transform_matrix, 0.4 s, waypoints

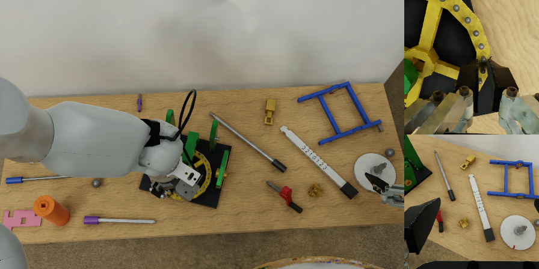R 362 -326 506, 71 29 -65, 39 -92 1, 98. L 406 109 250, -2 -1 -100, -82 58 1, 13. Camera 129 45 1214, 41 -3 -91, -6 -100 0
right matrix: 0.593 0.388 0.705 0.362 0.259 -0.922 0.289 -0.326 0.762 0.011 -0.647 0.506; gripper: 0.098
left matrix: -0.579 -0.815 -0.018 0.406 -0.815 0.579 -0.008 0.109 0.017 0.010 -1.000 0.250; gripper: 0.013

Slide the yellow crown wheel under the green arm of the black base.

right matrix: 0.593 0.387 0.706 0.363 0.259 -0.922 0.289 -0.326 0.762 0.011 -0.647 0.506
left matrix: -0.573 -0.820 -0.015 0.418 -0.820 0.573 -0.010 0.107 0.017 0.007 -1.000 0.248; gripper: 0.000
